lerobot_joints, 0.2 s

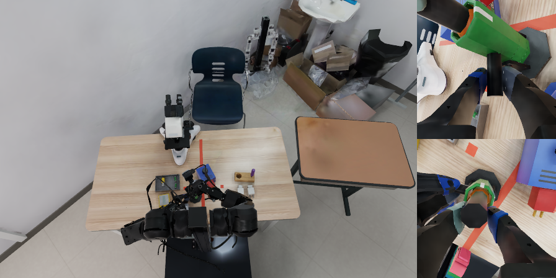R joints 32 7 -64 101 20 -35 -81, 236 48 145, 28 17 -95, 55 -84 1, 21. L joints -3 -44 62 77 16 23 -20, 227 89 62, 66 -63 -40, -65 -23 -72, 15. Camera -182 -38 1380, 51 0 -86, -4 -100 -2
{"right_j1.pos": 32.2, "right_j2.pos": 7.2, "right_j3.pos": -63.9, "right_j4.pos": 101.0, "right_j5.pos": 20.2, "right_j6.pos": -34.7, "right_j7.pos": -81.2, "right_grip.pos": 21, "left_j1.pos": -3.0, "left_j2.pos": -44.3, "left_j3.pos": 62.0, "left_j4.pos": 76.5, "left_j5.pos": 16.5, "left_j6.pos": 22.9, "left_j7.pos": -19.9, "left_grip.pos": 15}

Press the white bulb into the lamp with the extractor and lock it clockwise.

{"right_j1.pos": 33.6, "right_j2.pos": 7.1, "right_j3.pos": -62.5, "right_j4.pos": 103.8, "right_j5.pos": 19.3, "right_j6.pos": -35.0, "right_j7.pos": -84.0, "right_grip.pos": 0, "left_j1.pos": -2.9, "left_j2.pos": -44.4, "left_j3.pos": 61.8, "left_j4.pos": 76.7, "left_j5.pos": 16.2, "left_j6.pos": 22.9, "left_j7.pos": -19.7, "left_grip.pos": 0}
